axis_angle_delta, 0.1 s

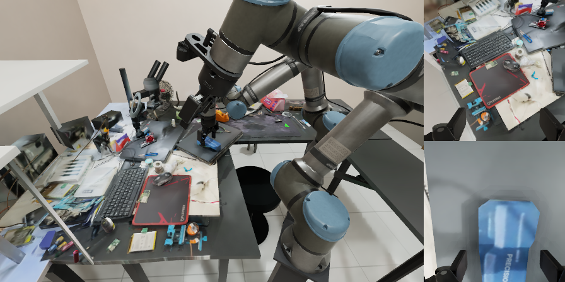R 552 -16 67, 0 0 -100, -14 -99 0, 88. L 376 344 444, 50 1 -87, 1 -100 -1, 88. Camera 118 693 695, 40 -69 -60, -87 -50 0

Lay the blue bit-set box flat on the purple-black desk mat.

right position: -0.1 0.0 -0.7; rotation: -0.37 0.50 -0.78 0.2
